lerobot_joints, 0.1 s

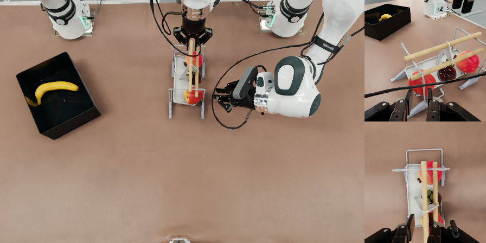R joints 59 21 7 -94 -6 113 -111, 287 59 256, 2 -4 -100, 3 100 -4, 27. L joints 9 25 -32 -118 -49 120 132, 440 157 172, -40 -72 -57, -87 50 -2, 26. Camera 869 35 1044, -34 -1 -94, 0 100 -1
{"right_j1.pos": 58.8, "right_j2.pos": 20.6, "right_j3.pos": 6.7, "right_j4.pos": -94.2, "right_j5.pos": -5.7, "right_j6.pos": 113.5, "right_j7.pos": -110.6, "right_grip.pos": 30, "left_j1.pos": 8.8, "left_j2.pos": 24.8, "left_j3.pos": -31.9, "left_j4.pos": -118.3, "left_j5.pos": -48.7, "left_j6.pos": 119.6, "left_j7.pos": 131.7, "left_grip.pos": 29}

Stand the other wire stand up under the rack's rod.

{"right_j1.pos": 58.4, "right_j2.pos": 20.2, "right_j3.pos": 7.4, "right_j4.pos": -87.7, "right_j5.pos": -4.8, "right_j6.pos": 105.7, "right_j7.pos": -111.4, "right_grip.pos": 29, "left_j1.pos": 10.5, "left_j2.pos": 20.1, "left_j3.pos": -31.5, "left_j4.pos": -117.9, "left_j5.pos": -47.6, "left_j6.pos": 114.4, "left_j7.pos": 128.1, "left_grip.pos": 29}
